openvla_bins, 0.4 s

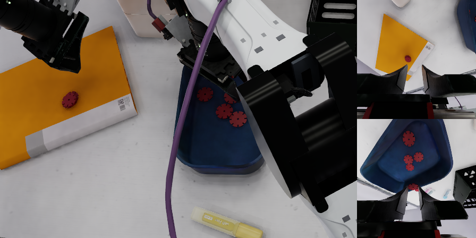R 100 -52 693, 21 44 87, 66 -72 20, 30. L -197 -109 755, 45 15 88, 71 54 -45, 41. Camera 689, -27 -45 -85

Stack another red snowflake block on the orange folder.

187 161 95 158 184 230 60 208 123 106 155 160 194 127
